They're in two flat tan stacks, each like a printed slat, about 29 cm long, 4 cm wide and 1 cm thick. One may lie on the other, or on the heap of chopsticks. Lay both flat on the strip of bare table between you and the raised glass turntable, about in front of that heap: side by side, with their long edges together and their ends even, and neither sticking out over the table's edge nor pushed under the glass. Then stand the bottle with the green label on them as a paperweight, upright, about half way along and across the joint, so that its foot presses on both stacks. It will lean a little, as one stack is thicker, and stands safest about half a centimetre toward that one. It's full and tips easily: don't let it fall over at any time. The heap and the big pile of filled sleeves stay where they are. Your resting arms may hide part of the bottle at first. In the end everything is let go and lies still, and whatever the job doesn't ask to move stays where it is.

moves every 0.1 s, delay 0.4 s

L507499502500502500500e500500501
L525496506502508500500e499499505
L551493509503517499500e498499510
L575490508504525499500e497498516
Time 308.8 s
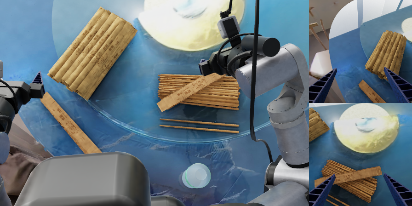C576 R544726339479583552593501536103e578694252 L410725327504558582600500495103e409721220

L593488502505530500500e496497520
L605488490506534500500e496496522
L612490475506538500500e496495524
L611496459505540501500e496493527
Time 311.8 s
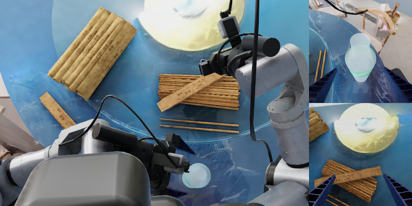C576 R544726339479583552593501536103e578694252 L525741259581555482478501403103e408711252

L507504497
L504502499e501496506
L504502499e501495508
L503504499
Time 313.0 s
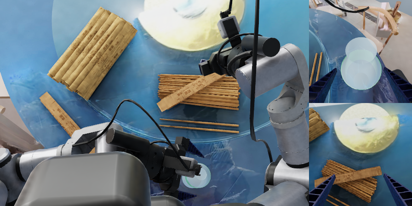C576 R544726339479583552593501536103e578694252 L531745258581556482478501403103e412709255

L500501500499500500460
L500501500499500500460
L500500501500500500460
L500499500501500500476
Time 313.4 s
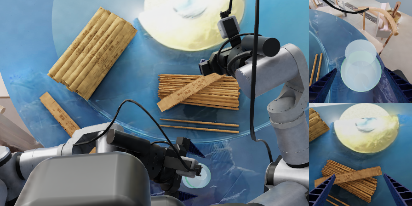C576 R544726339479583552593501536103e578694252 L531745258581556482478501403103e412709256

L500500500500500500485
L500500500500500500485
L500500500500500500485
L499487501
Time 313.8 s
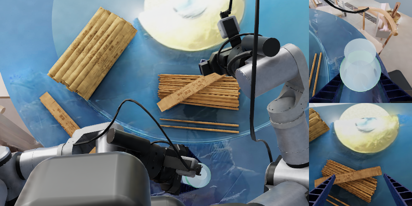C576 R544726339479583552593501536103e578694252 L531745258581556482478500402061e412709256

L498475503500499500490
L493465512501496498490
L485465518501493498490
L478468525501491499490
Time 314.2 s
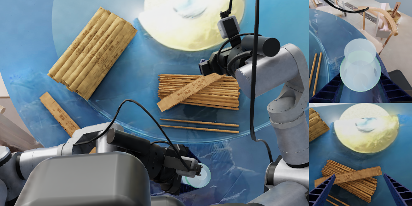C576 R544726339479583552593501536103e578694252 L530745257580558481478499403061e411708256

L476467526501490498490e475488506
L476469526501490498490e476488506
L478471524501492499490
L484476517500494499490
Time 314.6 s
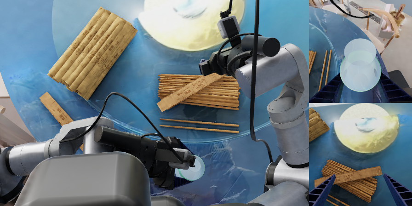C576 R544726339479583552593501536103e578694252 L523733264581558489487499401061e405705258

L489482513501495498490
L496489505
L500494501
L502496499
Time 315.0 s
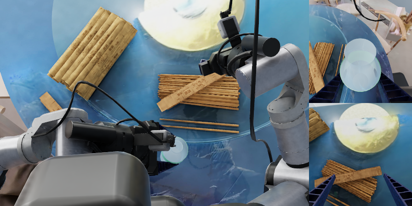C576 R544726339479583552593501536103e578694252 L513723274582558500500500400061e397701260

L502496500
L502496500
L501497500
L501498499
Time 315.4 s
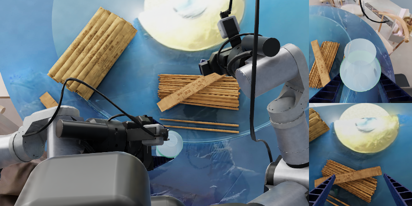C576 R544726339479583552593501536103e578694252 L511721276582557502502500400061e395700260

L501498499
hold
hold
hold
hold
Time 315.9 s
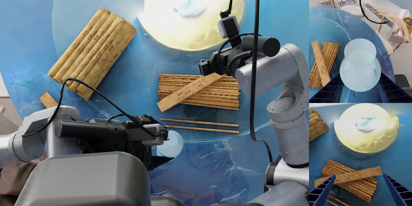C576 R544726339479583552593501536103e578694252 L511721275582556502502500400061e393699259

L493502515499496501490e496497501
L472504555498483503490e483490500
L439505605498467506490e468480499
L405496636499457507490e458472497
L435494584500473504490e474481498
L420482582501471502490e472477495
L383464600501460499490e463467490
L407470578504470501490e473475492
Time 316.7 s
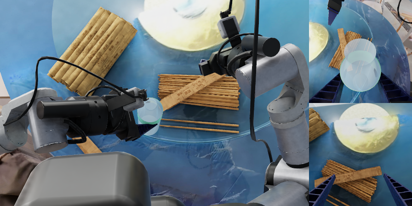C576 R544726339479583552593501536103e578694252 L488720311572562532542498409061e385693258

L423464551505477499490e480479492
L412457548504474497490e478475490
L418457544506477499490e481477491
L470484514502492499490e493491496
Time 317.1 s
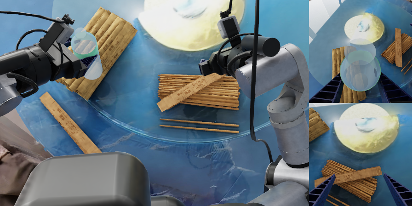C576 R544726339479583552593501536103e578694252 L450709343551561561577501436061e372683255

L493498503
L496499502
L496499502
L496499501
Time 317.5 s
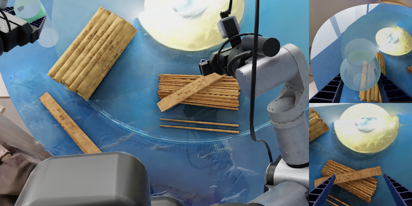C576 R544726339479583552593501536103e578694252 L425697355536556575590500457061e367676253

L496499502
L496499501
L498500501
hold
hold
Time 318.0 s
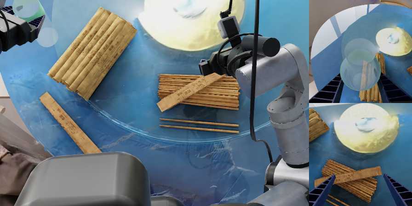C576 R544726339479583552593501536103e578694252 L425697355535556575591500457061e366676253

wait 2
R497502500e499501501
R487506501499500501500e496502504
R473512502497499503500e491505509
R460517502496499504500e486507513
R449521501496499505500e482508515
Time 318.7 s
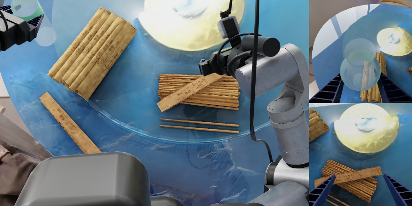C576 R544727339480583552593501536103e577695253 L424697356535556575591500458061e366676253

R438524498495497505500e478509517
R429525494494496504500e474508520
R422524490495495503500e471507522
R418524484495494502500e468506522
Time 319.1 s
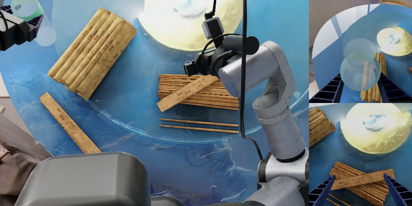C576 R528733339475585547593508536103e571697258 L424697356535556575591500458061e366676253

R416523478496493501500e465504522
R417521473497492500500e464502521
R421520467499491498500e463499520
R427519464500491497500e463497518
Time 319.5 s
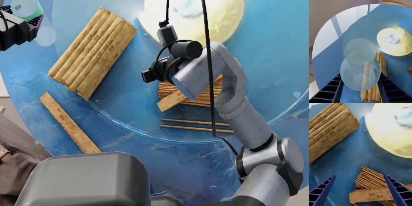C576 R497744333468587538590516540103e559700265 L424697356535556575591500458061e366676253

R435518461501490497500e463496516
R444517462503490496500e465494513
R453517463505491495500e467493511
R462516466506491496500e470493509
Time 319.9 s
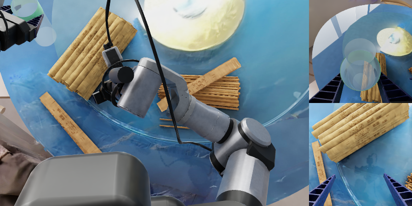C576 R464752319466588532586515549103e544700273 L424697356535556575591500458061e366676253

R471515470505492496500e475493507
R478513475505493496500e477493505
R483510481505494497500e482494504
R490508487504495498500e488495503
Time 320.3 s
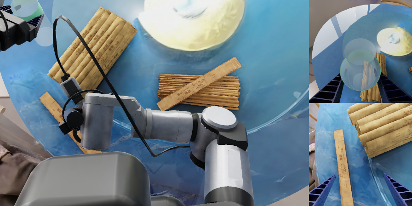C576 R444759303466588534579508560103e530698277 L424697356535556575591500458061e366676253

R495504493502497499500e494497502
R498502497e498499500
hold
hold
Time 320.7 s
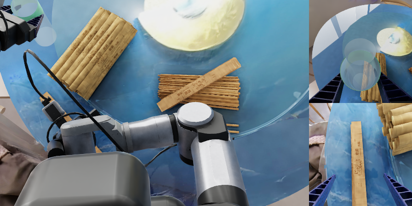C576 R437763294466587536574501567103e522695279 L424697356535556575591500458061e366676253

hold
hold
R499501501501500500489
R498502503501500500488
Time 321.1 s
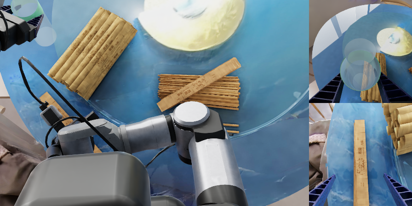C576 R436764293466587537574500568103e521695279 L424697356535556575591500458061e366676253

R498503503500500500494
R498504503
R498503503
R498503503e499494504
R498503503500499500489e499494505
R499503504500499500489
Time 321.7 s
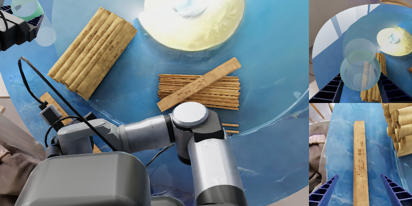C576 R435765294466586537574500567092e520695279 L424697356535556575591500458061e366676253

R500504504500500500494
R500504504
R499504503
R498504503
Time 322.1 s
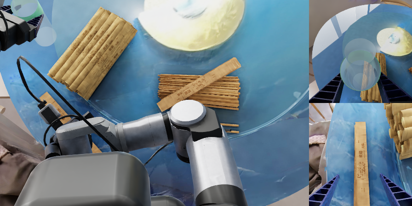C576 R434766295465586536573501568082e519694280 L424697356535556575591500458061e366676253

R499504503501499500488e497495504
R499504503501499500488e497494504
R500503505500500499494
R499504504
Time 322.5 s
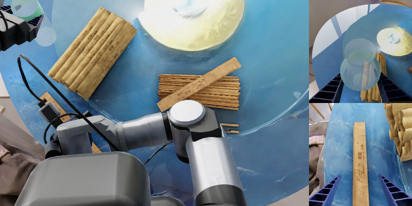C576 R434768297466586537573500568082e519693280 L424697356535556575591500458061e366676253

R497503503
R498502503
R499503502500499500495
R499504502500499500495
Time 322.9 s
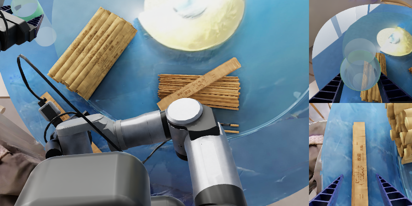C576 R433769298466587537573500568070e518692280 L424697356535556575591500458061e366676253

R499505502
R499505501
R500504500e498496502
R500505500e498496503
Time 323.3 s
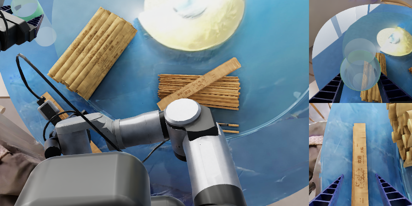C576 R432770299465586537573500569066e517692280 L424697356535556575591500458061e366676253

R500505502
R501505501
R500505500
R500504500
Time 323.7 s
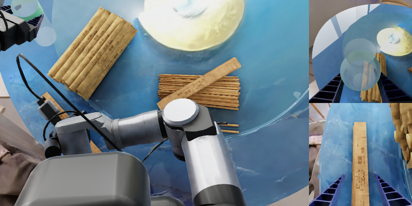C576 R432772299465586536573500569066e516692280 L424697356535556575591500458061e366676253

R500504499
R501505500
R501506499
R500504500
